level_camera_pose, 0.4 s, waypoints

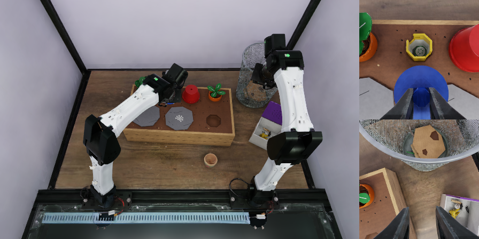R 328 639 577, 14 87 47, 93 4 -36, 25. L -46 728 575, 2 83 56, 100 0 -4, 15. Camera 938, 0 85 53, 100 0 0
R582660394514587547593504464025 L488682394502583556600500496015

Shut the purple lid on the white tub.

R613673386517594528586500449024 L488682394502583556600500496000
